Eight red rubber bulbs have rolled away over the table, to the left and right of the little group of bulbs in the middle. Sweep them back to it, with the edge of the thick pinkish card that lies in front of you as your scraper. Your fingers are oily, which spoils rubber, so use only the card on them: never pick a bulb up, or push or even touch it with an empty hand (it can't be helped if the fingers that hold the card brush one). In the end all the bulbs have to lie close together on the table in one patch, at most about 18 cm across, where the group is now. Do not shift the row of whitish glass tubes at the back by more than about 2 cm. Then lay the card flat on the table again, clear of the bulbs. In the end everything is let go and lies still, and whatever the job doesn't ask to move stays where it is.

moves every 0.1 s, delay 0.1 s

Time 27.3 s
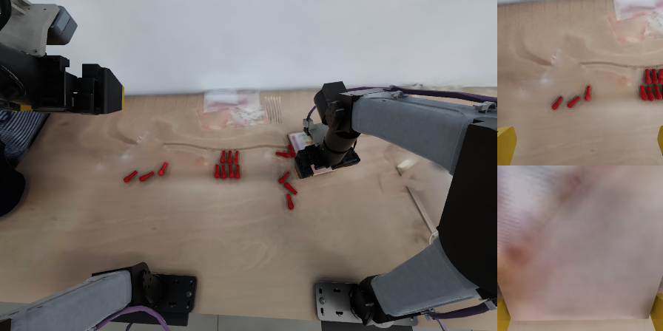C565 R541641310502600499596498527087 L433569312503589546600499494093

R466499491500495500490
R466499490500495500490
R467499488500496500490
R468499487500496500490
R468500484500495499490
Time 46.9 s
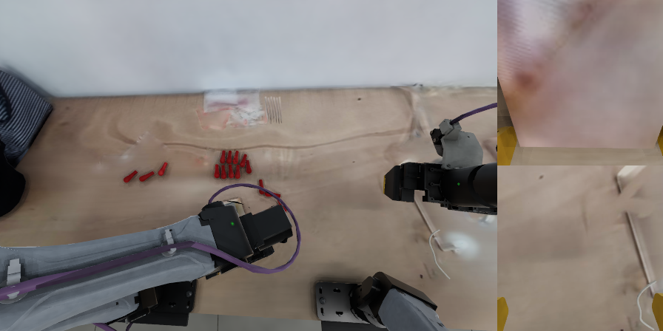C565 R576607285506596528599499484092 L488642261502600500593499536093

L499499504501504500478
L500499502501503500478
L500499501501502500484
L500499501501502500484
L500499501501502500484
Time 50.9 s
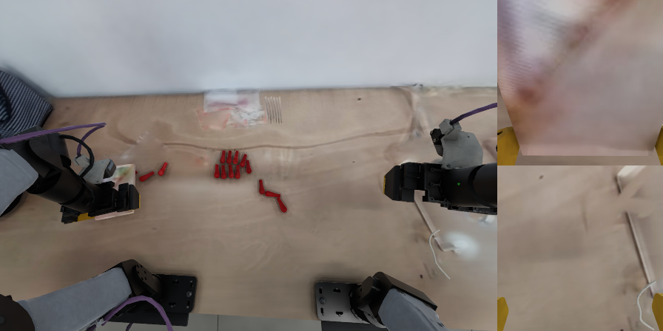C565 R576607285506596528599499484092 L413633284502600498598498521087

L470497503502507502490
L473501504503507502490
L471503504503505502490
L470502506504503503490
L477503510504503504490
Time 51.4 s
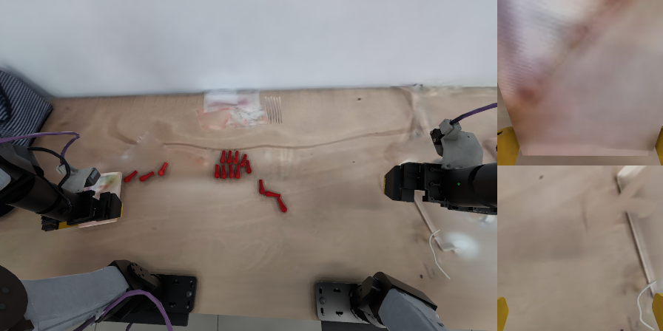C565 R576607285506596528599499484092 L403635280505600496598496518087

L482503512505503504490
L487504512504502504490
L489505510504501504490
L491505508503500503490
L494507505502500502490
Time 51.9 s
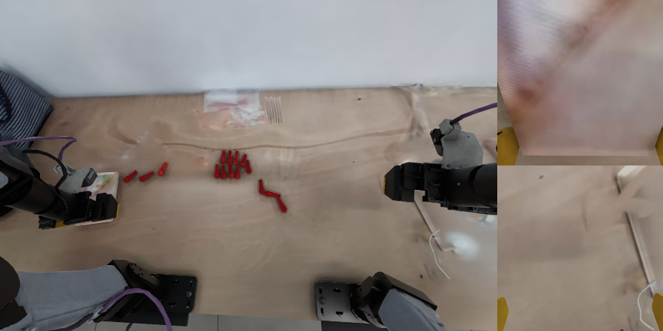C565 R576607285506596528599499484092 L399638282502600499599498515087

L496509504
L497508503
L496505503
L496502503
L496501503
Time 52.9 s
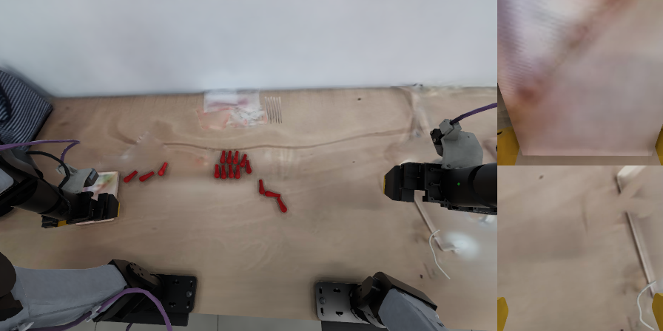C565 R576607285506596528599499484092 L398640282501600500599499515087

hold
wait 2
L510500509
L519500518500501500490
L530500526500502500490
L536500529500502500490
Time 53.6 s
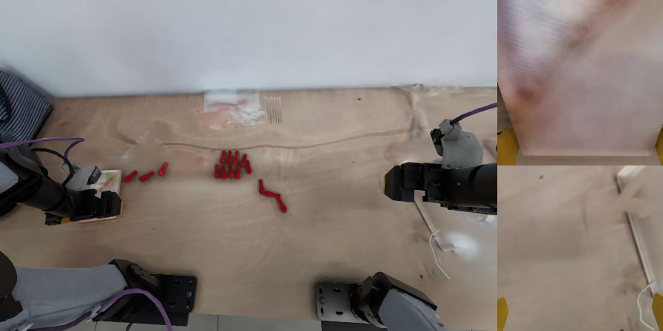C565 R576607285506596528599499484092 L401641285501600500599499513087

L525499519
L526499517500498500490
L530499518501498500490
L526499515
L531499515501499499490
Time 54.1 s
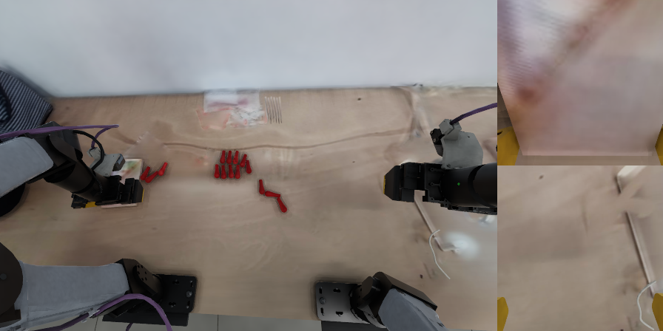C565 R576607285506596528599499484092 L413641293501600500600499508087

L533499514501499499490
L527499512
L533499511
L536499511501498499490
L529499509
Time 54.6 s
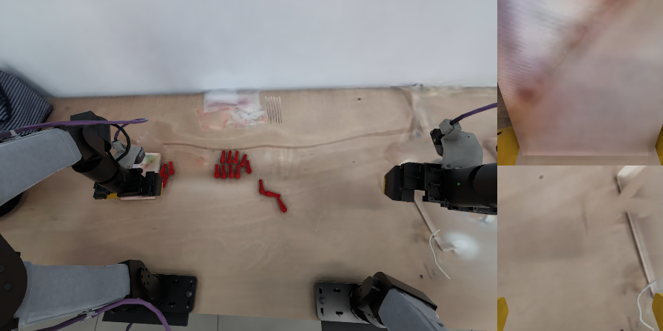C565 R576607285506596528599499484092 L424641297501600500600499505087

L534498508501499499490
L539499508501499499490
L533498507
L535498505501499499490
L537499503501498498490
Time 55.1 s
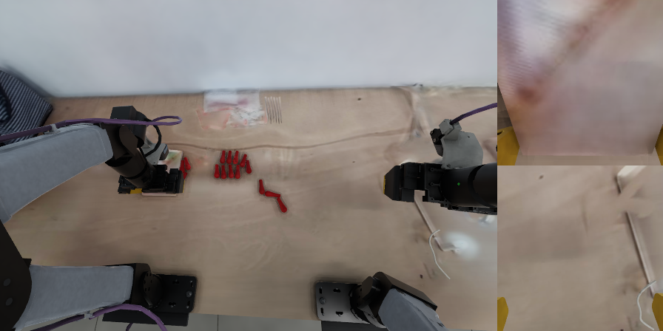C565 R576607285506596528599499484092 L437641299500600499600500501087

L530498502
L535498500501500498490
L538499498
L540499496501499498490
L538498495
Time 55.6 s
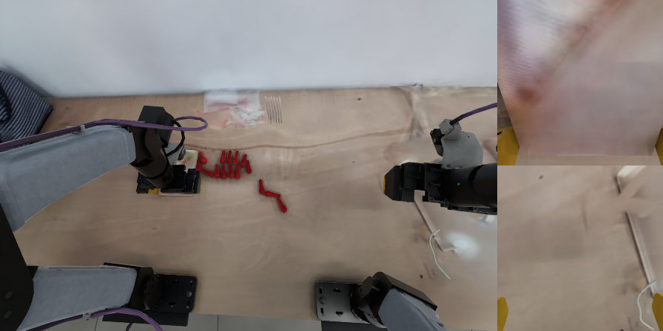C565 R576607285506596528599499484092 L449641299500600499600500498087

L516486497501497499490
L499473498500497499490
L505468490500502499490
L518465483502507498490
L525469481502510498490
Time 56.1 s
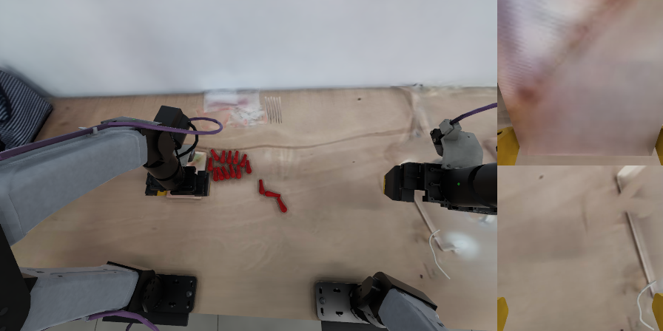C565 R576607285506596528599499484092 L454638296500600498600500497087

L532478476501511498490
L534485473499510499490
L538489471500510499490
L527490477500506499490
L525491476500505499490
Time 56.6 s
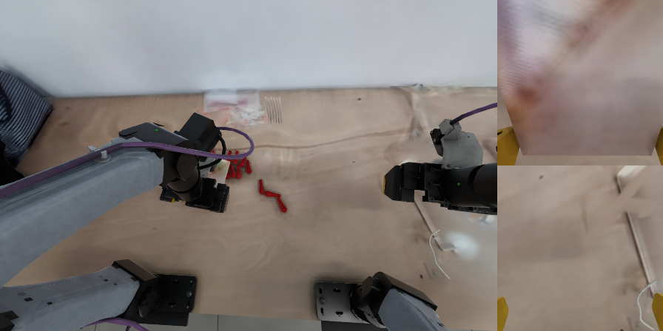C565 R576607285506596528599499484092 L467633288500600500598500478087

L527493474499506499490
L534493469499509499490
L525493475499506499490
L524493476499505499490
L527493476499506499490
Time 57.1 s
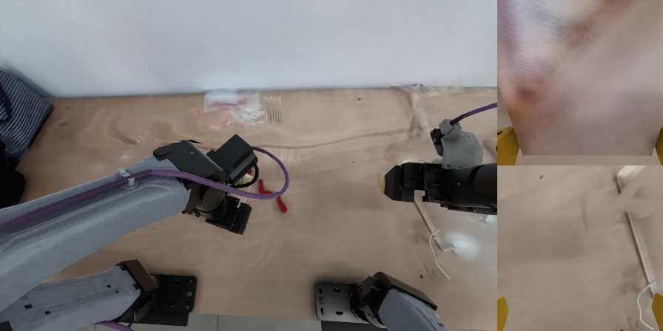C565 R576607285506596528599499484092 L479633279501600500594499466087

L535493471499509499490
L528493479500506499490
L530492482500505499490
L535490482500506498490
L542490477500509498490
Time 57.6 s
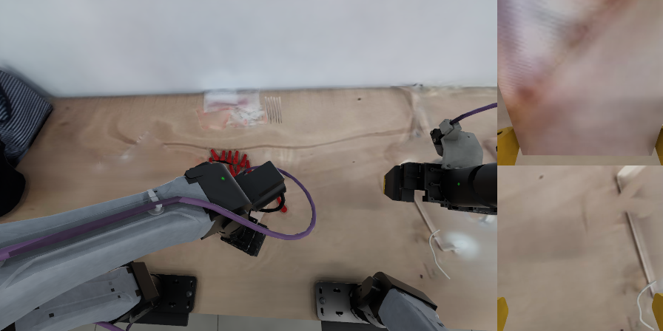C565 R576607285506596528599499484092 L488633270499600498589500455087

L533490481500507498490
L532491481500506498490
L535491480500507497490
L541491476500509497490
L533491480500507497490
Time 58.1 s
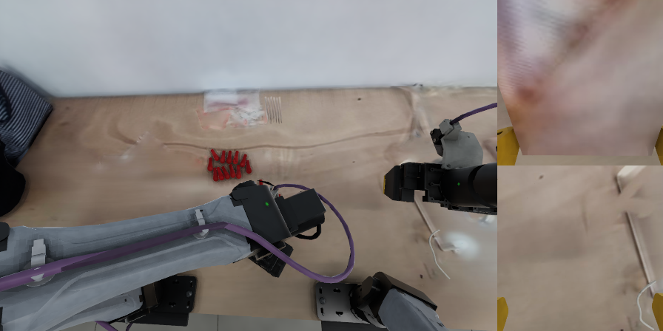C565 R576607285506596528599499484092 L501633261499600499581500441087

L529496483500505497490
L526501486500504498490
L527504486500504497490
L528503486500505496490
L523502491500503495490
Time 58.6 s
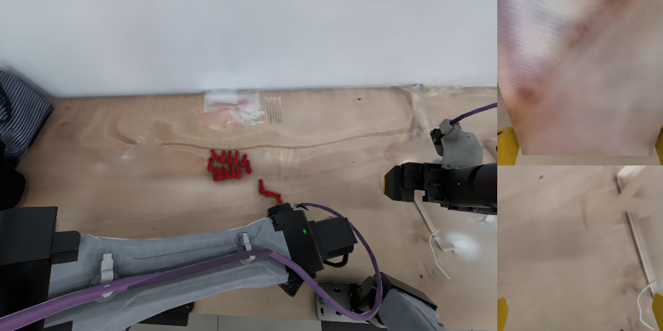C565 R576607285506596528599499484092 L507636255497600498576501435087

L520502495500501495490
L516502497500500495490
L514503496500500496490
L512503496500500496490
L509505495
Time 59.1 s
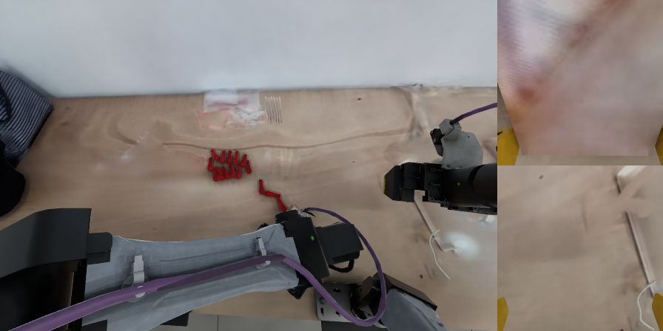C565 R576607285506596528599499484092 L510639255499600499575500434087

L507506495
L504506494
L503504494
L503501494
L503500494
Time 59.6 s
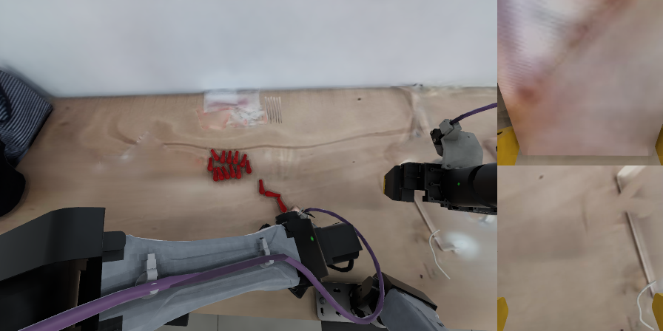C565 R576607285506596528599499484092 L511641255501600499575499434087

L503500494
L503500494
L502500495
L501500497
hold
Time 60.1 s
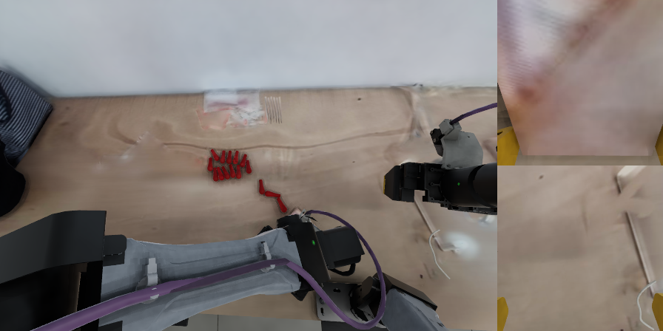C565 R576607285506596528599499484092 L512641254501600499575499434087

hold
hold
L498500510500499500490
L496500521500498500490
L492500532500496500490
L489499540500496500490
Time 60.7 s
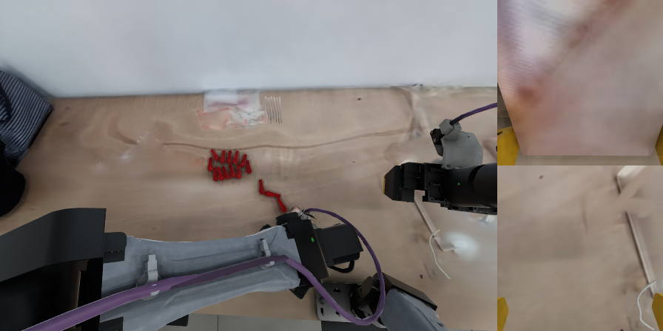C565 R576607285506596528599499484092 L511641256501600499576498436087

L486499542500497500490
L485499540500498500490
L483499539500499500490
L482499537500499500490
L480499536500500500490
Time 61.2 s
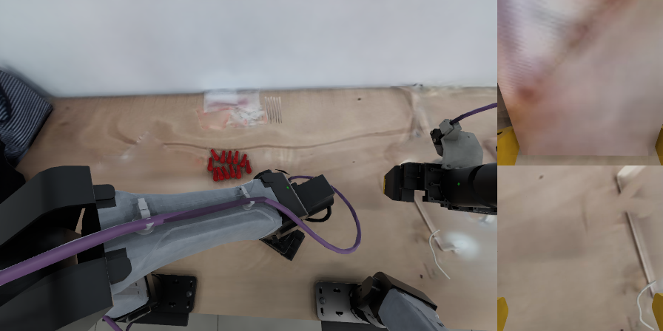C565 R576607285506596528599499484092 L505641274501600499583498444087

L479499536500500500490
L477499534500500501490
L476499533500499501490
L479498528
L482497523500501500490
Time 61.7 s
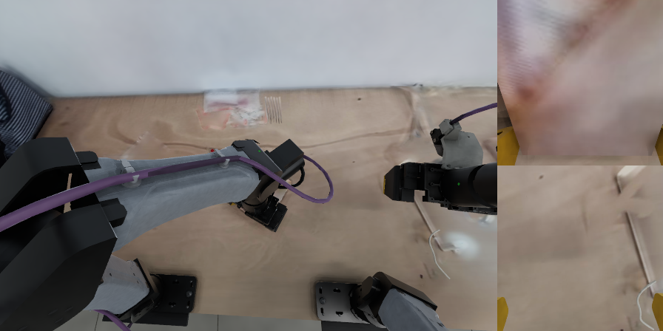C565 R576607285506596528599499484092 L497641285501600499586498448087

L494485512
L504472502
L508468486501499500490
L509467474501495500490
L505470467501494500490
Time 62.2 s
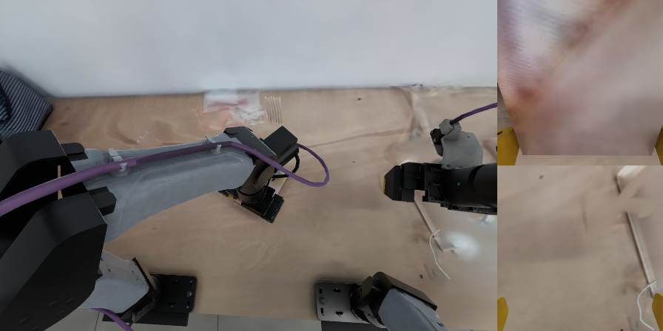C565 R576607285506596528599499484092 L497638287501600498586498449087

L500475463501490500490
L495482460501487500490
L492489456500486501490
L491491468499488502490
L492497477500489501490
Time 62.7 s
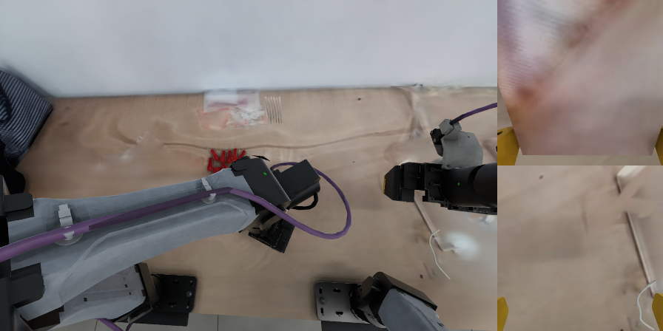C565 R576607285506596528599499484092 L500633271502600498589498455087

L494503482500489500490
L494506482501491499490
L500503486502493497490
L504501494503495495490
L505500500503496495490
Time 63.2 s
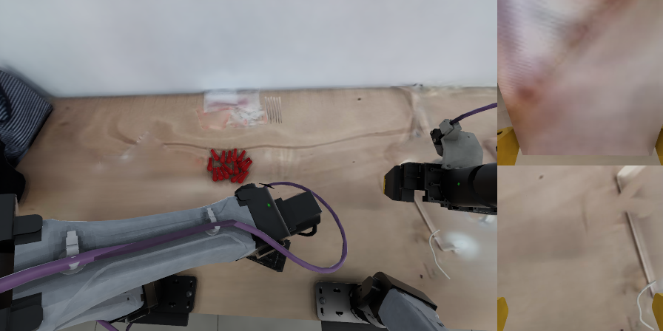C565 R576607285506596528599499484092 L497638262497600497593501463087

L504501503502497495490
L503502503502498496490
L502501503502499497490
L502502503502499498490
L502504502
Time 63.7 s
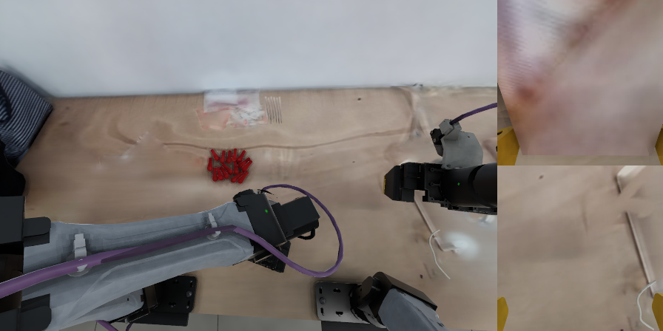C565 R576607285506596528599499484092 L498640262500600498594499466087

L501504502
L499503501
hold
hold
hold
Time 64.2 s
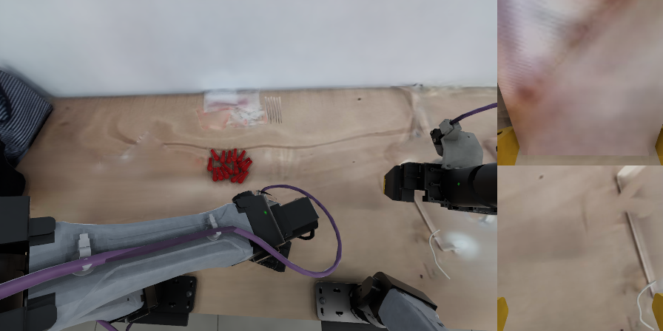C565 R576607285506596528599499484092 L499641262502600498594498466087

L498500501
L498500501
hold
L500499502
L500499502
L500499502
L500499502
L500499502
hold
L500499502501500500514
L500499501501500500506
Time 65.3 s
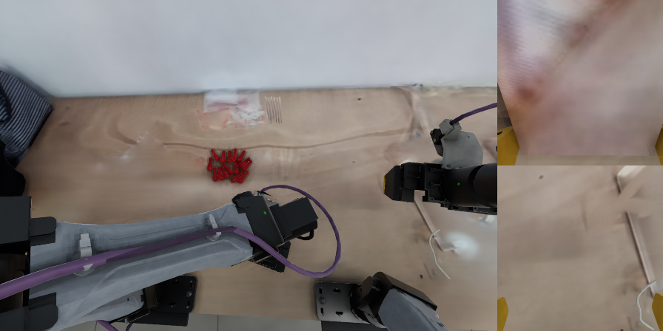C565 R576607285506596528599499484092 L498641262501600498594498466087

L500499501500500500505
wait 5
L500486500
L500472500
L491457503501501499500
L483447507
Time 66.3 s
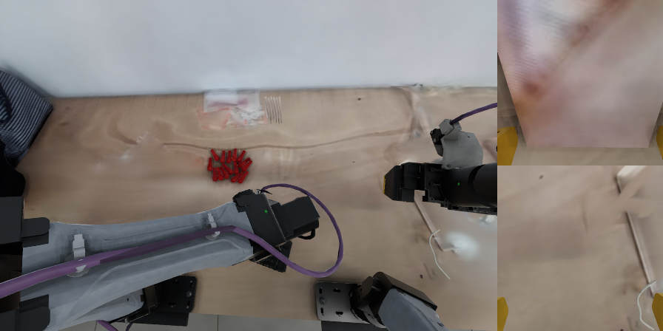C565 R576607285506596528599499484092 L499638263501600499594498466091

L467454511
L457465513501500503500
L452475513501501504500
L462483507500503504500
L462485507500504504500
